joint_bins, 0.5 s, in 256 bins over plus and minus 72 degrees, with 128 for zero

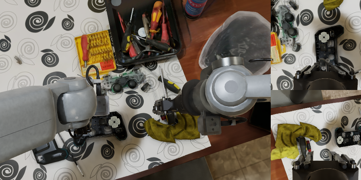R joints 29 28 -85 128 -20 5 -52, 325 -95 107, 12 32 -94, 20 92 34, 42. L joints -47 -71 114 -106 -59 37 23, 371 104 57, 0 0 -100, -97 24 0, 18. Camera 231 11 999, 19 -6 -98, -33 -95 0

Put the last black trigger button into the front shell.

128 128 128 128 128 128 128 122 131 121 132 131 116 127 117 30
